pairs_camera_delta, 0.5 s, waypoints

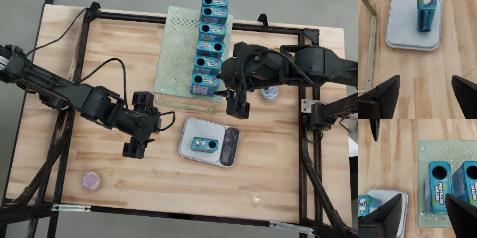R 110 -92 742, -63 6 77, 15 -97 19, 42. L -79 34 825, 48 24 84, -14 97 -19, 53. Camera 1010, 1 -21 -98

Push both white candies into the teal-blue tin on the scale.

R: position x=+0 y=+0 z=+0 rotation rx=-0.2 ry=+0.3 rz=+0.2 grip=-1 | L: position x=-40 y=-12 z=+5 rotation rx=-0.3 ry=+0.2 rz=+0.0 grip=+1
